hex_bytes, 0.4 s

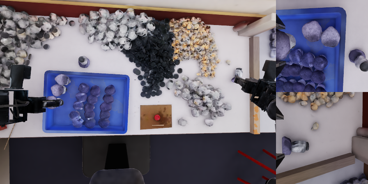R 609 727 43, 23 90 37, 97 -18 -16, 62. L -268 688 -57, 27 96 -2, 96 -27 -4, 58. Camera 854, 12 99 -2, 99 -12 0

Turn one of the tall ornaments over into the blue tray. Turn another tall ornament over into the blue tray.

7F88958817607F67B46B87E07887F186880581A8EE
